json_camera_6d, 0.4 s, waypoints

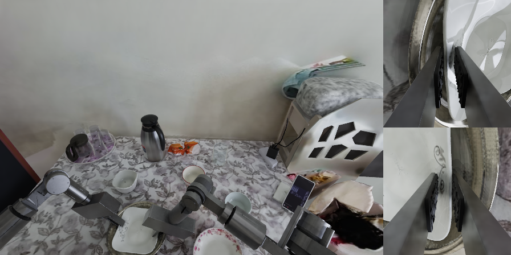R -136 419 719, -43 66 62, 89 42 18, 13. L -294 392 749, 49 73 48, 86 -31 -41, 10. Base. Camera 798, 0 -80 -61
{"right": {"position": [-0.136, 0.419, 0.719], "rotation": [0.138, -0.626, 0.767, 0.890, 0.418, 0.181], "gripper": 0.013}, "left": {"position": [-0.294, 0.392, 0.749], "rotation": [0.148, -0.610, 0.778, 0.857, -0.313, -0.408], "gripper": 0.010}, "base": [0.000, 0.000, 0.000]}

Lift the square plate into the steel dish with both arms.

{"right": {"position": [-0.140, 0.423, 0.710], "rotation": [0.128, -0.626, 0.769, 0.893, 0.410, 0.185], "gripper": 0.028}, "left": {"position": [-0.292, 0.390, 0.745], "rotation": [0.146, -0.614, 0.776, 0.854, -0.317, -0.412], "gripper": 0.025}, "base": [0.000, 0.000, 0.000]}
